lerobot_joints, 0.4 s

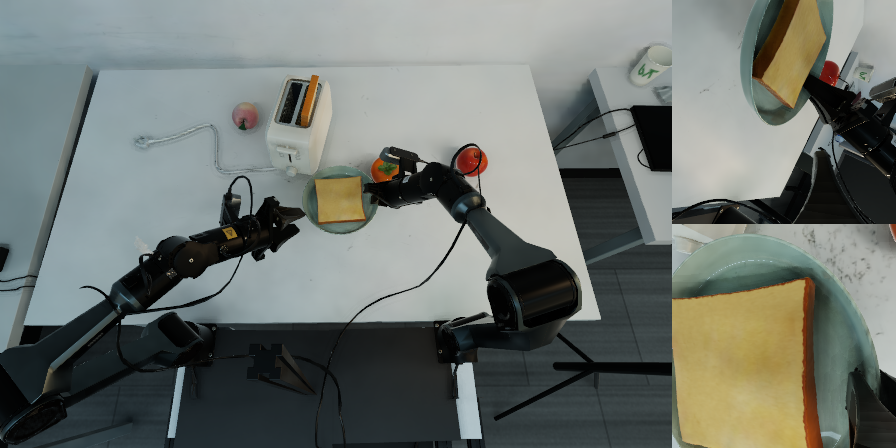R joints 15 88 -54 33 42 -4, 308 -127 119, 24 44 -87, 0 -89 -45, 5. L joints -40 58 -40 -37 22 -60, 208 50 237, 46 -72 -52, 45 -32 83, 36. Camera -50 -33 875, 36 0 -93, -1 -100 -1
{"right_j1.pos": 15.5, "right_j2.pos": 88.0, "right_j3.pos": -54.5, "right_j4.pos": 33.2, "right_j5.pos": 42.2, "right_j6.pos": -4.4, "right_grip.pos": 5, "left_j1.pos": -39.8, "left_j2.pos": 58.0, "left_j3.pos": -40.1, "left_j4.pos": -36.7, "left_j5.pos": 22.5, "left_j6.pos": -59.6, "left_grip.pos": 36}

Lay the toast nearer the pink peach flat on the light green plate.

{"right_j1.pos": 16.3, "right_j2.pos": 93.7, "right_j3.pos": -44.0, "right_j4.pos": 47.5, "right_j5.pos": 29.1, "right_j6.pos": -22.1, "right_grip.pos": 0, "left_j1.pos": -39.8, "left_j2.pos": 58.0, "left_j3.pos": -40.2, "left_j4.pos": -36.7, "left_j5.pos": 22.5, "left_j6.pos": -59.5, "left_grip.pos": 36}
